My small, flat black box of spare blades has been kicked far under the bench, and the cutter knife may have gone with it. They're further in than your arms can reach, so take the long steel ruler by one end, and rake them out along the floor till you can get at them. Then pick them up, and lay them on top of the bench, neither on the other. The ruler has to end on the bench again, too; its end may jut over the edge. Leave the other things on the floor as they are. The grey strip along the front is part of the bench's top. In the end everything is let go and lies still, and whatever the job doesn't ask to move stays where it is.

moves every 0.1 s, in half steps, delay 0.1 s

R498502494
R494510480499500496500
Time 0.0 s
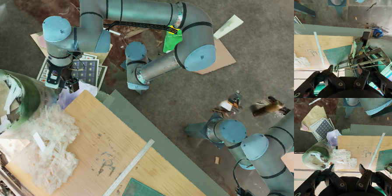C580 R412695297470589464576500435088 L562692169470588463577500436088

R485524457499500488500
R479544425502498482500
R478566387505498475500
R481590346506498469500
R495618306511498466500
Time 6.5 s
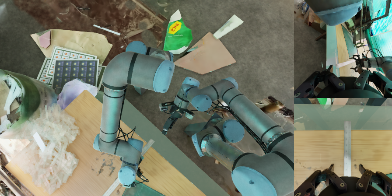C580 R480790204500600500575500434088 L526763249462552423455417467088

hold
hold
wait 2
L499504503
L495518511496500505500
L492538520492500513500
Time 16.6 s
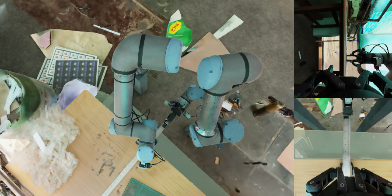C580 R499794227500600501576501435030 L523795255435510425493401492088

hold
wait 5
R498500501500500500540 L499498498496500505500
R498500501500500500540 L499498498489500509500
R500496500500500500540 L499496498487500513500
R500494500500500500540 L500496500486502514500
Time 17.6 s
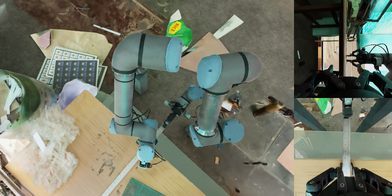C580 R500793227500600500575500434048 L523794255435506424496400495088

R497482499500500500540 L500498500488502511500
R496472501502500499531 L498498501493502507500
R494462499500500500518 L498500501496500505500
R493454500500500500518
R493452500500500500510
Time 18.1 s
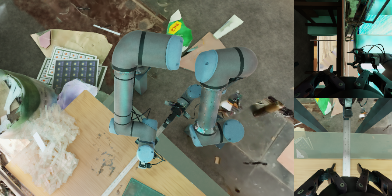C580 R499790227500600500575500434085 L523794255434500425500400499088

R493454500
R494462499
R493464500
R491468501
R488470501
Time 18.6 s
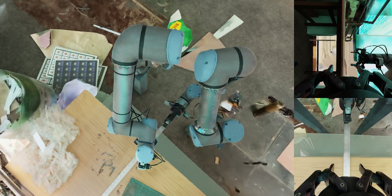C580 R499784227500600500575500434088 L523794255434500425501400500088

R487470502
R487472502
R489474502
R489478502
R491480501
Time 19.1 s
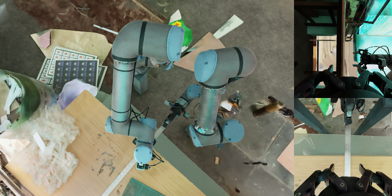C580 R497780227500600500575500434088 L523794255434500425501400499088

R491482501
R493484500
R493484500
R494486502
R494488502
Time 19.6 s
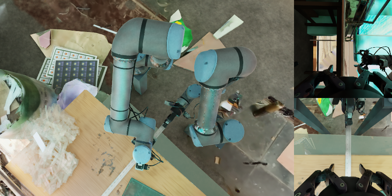C580 R496777228500600500575500434088 L523794255434500425500400499088

R496488501
R496490501
R496490501
R494490499
R494490499
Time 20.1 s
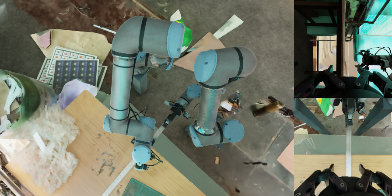C580 R495776228500600500575500434088 L523794255434500425500400499088

R494492499
R496492501
R496492501
R496492501
R496490501
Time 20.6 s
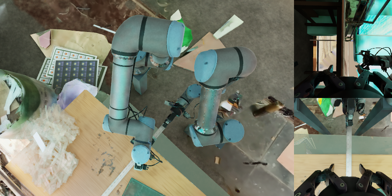C580 R495775228500600500575500434088 L523794255434500425501400499088

R496490501
R497492499
R497494499
hold
hold
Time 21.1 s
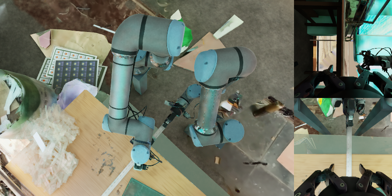C580 R494774228500600500575500434088 L523794255434500425501400499088

R492496498
R472492495
R443482490497502499500
R405468487496506498500
R361454487492508496500
R320438490491510497500
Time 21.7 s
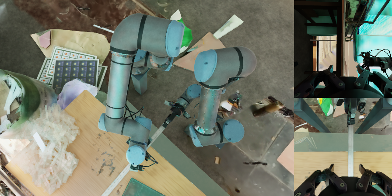C580 R486771227500600499575499433088 L523794255434500425501400499088

R278424499488512496500
R243412516484512498500
R293430518487510499500
R272422537487512502500
R252412560485512503500
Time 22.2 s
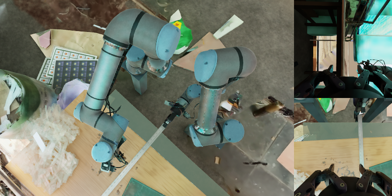C580 R454760228502600493570494429088 L523794255434500425501400499088

R299428555489510502500
R271414581486512504500
R250402615486514507500
R299420599487510506500
R276406633487512509500
